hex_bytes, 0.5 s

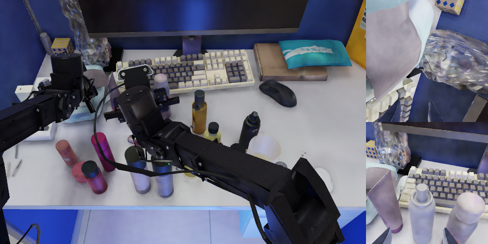R -112 536 493, -24 33 91, 96 -2 26, 47. L -283 589 609, -14 49 86, -29 -85 44, 28. Camera 710, -1 80 60, 100 1 0

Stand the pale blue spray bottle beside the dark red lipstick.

7FE7D18247F682481176B7FE80B7A2800800800AF1
